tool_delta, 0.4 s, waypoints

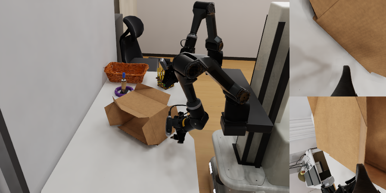R 112 562 1134, -57 56 -60, 39 83 41, 35. L 135 703 912, -38 72 58, 8 -60 79, 61. Camera 758, 0 49 87, 100 0 0

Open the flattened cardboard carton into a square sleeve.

R499499509497500500501 L501501505499500499502
